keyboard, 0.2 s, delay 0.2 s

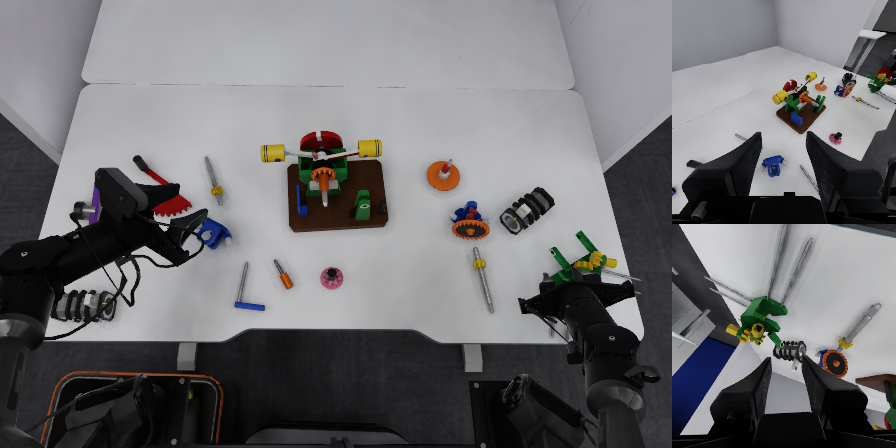R 403 734 209, 21 72 66, -93 35 -9, 39. L -220 613 289, 58 48 65, 75 0 -67, 57. Camera 849, 1 92 39, 100 -2 0

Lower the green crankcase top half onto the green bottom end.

R> d16 s4 i1 e6 j4
